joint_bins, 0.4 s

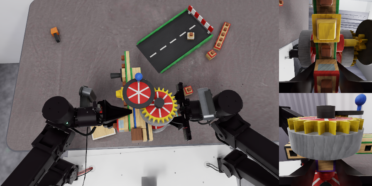R joints 31 64 26 41 -60 7, 175 -27 249, -1 100 2, 100 2 -9, 31. L joints -24 54 28 21 64 -90, 173 60 253, 4 -100 -3, 10 -3 100, 31. Camera 76 32 765, 30 -1 -95, -5 -100 0

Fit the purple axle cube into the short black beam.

127 127 127 128 126 128 0 129 128 128 128 129 128 0
